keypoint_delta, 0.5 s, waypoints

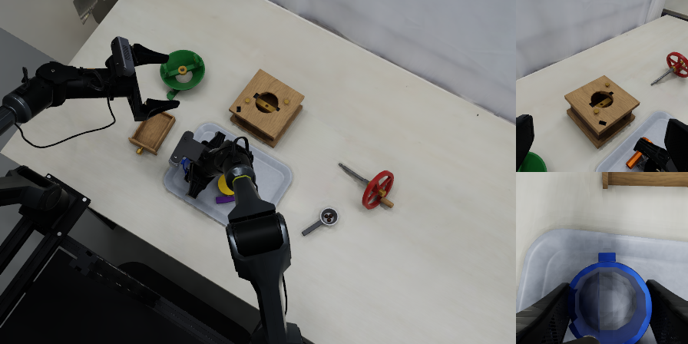R -148 1271 426, -45 87 20, 40 0 91, 54. L -185 1044 534, 88 41 23, 25 0 -97, 100. Camera 1307, 0 95 31, 100 0 0

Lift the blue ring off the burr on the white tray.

R500473503504499511494500488 L500500500500500500500500500
